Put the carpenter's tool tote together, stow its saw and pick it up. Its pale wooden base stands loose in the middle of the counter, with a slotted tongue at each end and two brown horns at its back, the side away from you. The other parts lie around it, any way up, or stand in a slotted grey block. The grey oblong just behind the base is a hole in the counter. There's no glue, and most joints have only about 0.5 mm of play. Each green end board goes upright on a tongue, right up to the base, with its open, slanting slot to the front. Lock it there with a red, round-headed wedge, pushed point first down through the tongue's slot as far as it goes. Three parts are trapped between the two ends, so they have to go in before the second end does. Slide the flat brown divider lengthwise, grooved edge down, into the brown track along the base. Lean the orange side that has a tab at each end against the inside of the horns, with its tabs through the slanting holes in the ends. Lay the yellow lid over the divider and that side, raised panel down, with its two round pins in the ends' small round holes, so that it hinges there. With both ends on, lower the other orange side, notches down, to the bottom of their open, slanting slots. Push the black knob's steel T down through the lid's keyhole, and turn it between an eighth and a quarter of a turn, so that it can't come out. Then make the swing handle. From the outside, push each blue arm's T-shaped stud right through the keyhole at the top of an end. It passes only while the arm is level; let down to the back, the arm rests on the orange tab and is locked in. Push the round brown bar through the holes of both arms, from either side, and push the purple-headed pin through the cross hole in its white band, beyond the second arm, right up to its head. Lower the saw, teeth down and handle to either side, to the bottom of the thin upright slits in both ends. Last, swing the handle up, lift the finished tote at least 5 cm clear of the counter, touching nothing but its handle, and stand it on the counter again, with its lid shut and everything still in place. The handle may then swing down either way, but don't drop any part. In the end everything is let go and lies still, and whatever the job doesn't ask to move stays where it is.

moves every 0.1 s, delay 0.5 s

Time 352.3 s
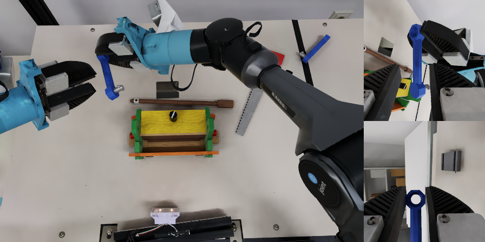C570 R458614325410539518540592500024 L457610310567540563533409523036

L508503505
L508503504
L507502503
L505501501
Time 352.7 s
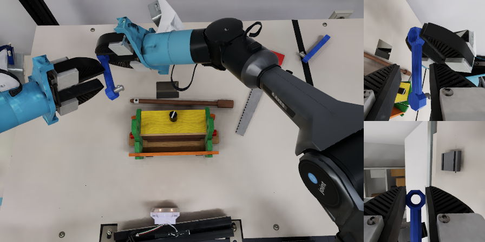C570 R458614325410539518540592500024 L460612313567540563533408522036

L504500500
L503500499
L503500499
L503500499500501500465
